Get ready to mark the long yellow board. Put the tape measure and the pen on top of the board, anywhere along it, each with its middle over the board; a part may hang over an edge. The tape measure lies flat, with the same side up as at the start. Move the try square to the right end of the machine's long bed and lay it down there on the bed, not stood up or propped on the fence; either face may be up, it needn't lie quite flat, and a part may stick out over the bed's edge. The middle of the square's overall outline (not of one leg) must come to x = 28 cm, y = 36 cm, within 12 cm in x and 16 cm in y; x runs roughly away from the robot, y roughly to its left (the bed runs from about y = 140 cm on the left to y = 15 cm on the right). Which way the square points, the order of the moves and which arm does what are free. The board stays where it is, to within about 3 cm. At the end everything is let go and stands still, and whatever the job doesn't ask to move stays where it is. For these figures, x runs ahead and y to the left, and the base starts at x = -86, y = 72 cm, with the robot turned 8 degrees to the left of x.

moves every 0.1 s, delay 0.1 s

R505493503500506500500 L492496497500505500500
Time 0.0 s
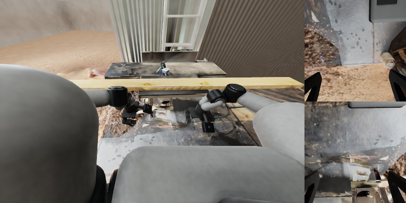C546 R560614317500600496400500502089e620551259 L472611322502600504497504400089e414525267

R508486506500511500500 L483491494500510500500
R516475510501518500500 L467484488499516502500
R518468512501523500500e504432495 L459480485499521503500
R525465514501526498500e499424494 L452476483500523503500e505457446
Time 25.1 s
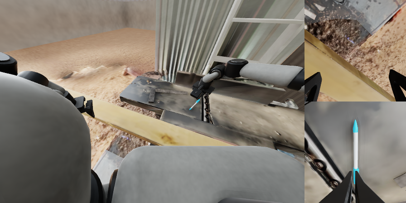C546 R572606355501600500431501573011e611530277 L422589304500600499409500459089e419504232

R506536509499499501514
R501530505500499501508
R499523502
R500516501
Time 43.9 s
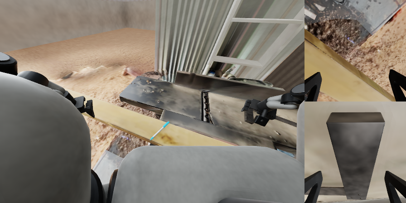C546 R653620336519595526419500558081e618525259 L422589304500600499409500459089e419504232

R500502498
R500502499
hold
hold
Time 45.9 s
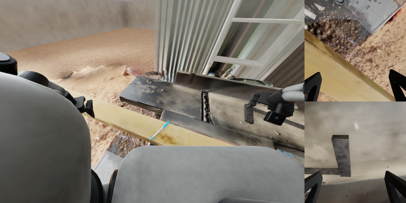C546 R633594322518595525418500557081e613506238 L422589304500600499409500459089e419504232

R498498497
hold
hold
hold
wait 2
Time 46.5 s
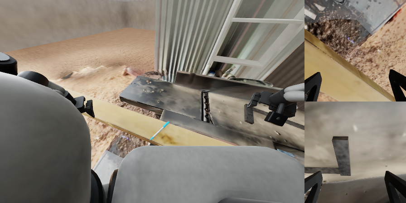C546 R632593321518595525418500558081e612505235 L422589304500600499409500459089e419504232

hold
hold
hold
hold
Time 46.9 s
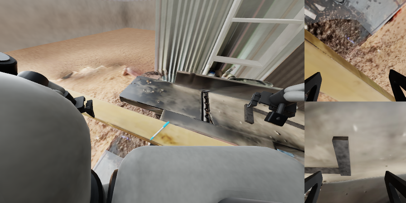C546 R632593321518595525418500558081e612505235 L422589304500600499409500459089e419504232

hold
hold
hold
hold
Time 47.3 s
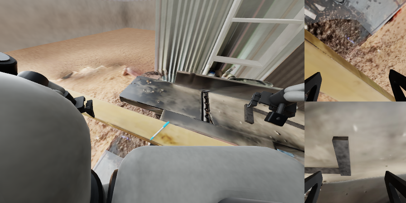C546 R632593321518595525418500558081e612505235 L422589304500600499409500459089e419504232

hold
hold
hold
hold
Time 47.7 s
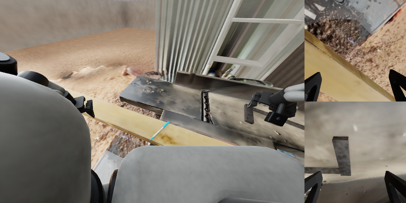C546 R632593321518595525418500558081e612505235 L422589304500600499409500459089e419504232

done
